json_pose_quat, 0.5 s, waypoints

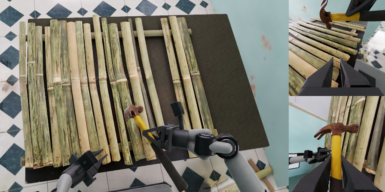R 368 -54 123, 34 80 -49, 22 -58 -79, 26. L 326 92 56, 50 -78 -38, -84 -54 0, 18. Camera 229 98 870, 33 -20 -92, -13 -98 16
{"right": {"position": [0.368, -0.054, 0.123], "rotation": [0.459, -0.864, -0.017, -0.206], "gripper": 0.026}, "left": {"position": [0.326, 0.092, 0.056], "rotation": [0.267, 0.730, -0.397, 0.488], "gripper": 0.018}}

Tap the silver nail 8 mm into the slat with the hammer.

{"right": {"position": [0.444, -0.064, 0.101], "rotation": [0.246, -0.915, -0.092, -0.306], "gripper": 0.000}, "left": {"position": [0.301, 0.148, 0.096], "rotation": [0.266, 0.730, -0.398, 0.489], "gripper": 0.020}}
